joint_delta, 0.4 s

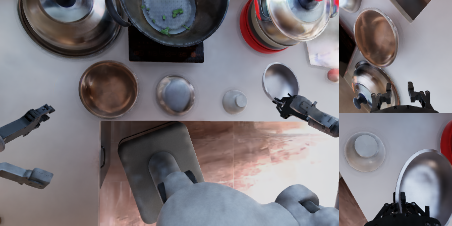R joints -70 34 71 -128 10 21 66, 220 -453 111, 52 15 -84, 67 -68 30, 5. L joints -72 76 69 -92 -2 -52 -62, 430 301 173, 25 -52 -82, -34 74 -58, 31. Camera 356 82 766, -6 -18 -98, -32 -93 19

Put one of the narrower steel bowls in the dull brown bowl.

R495502515491505506499495 L500500500500500500500501
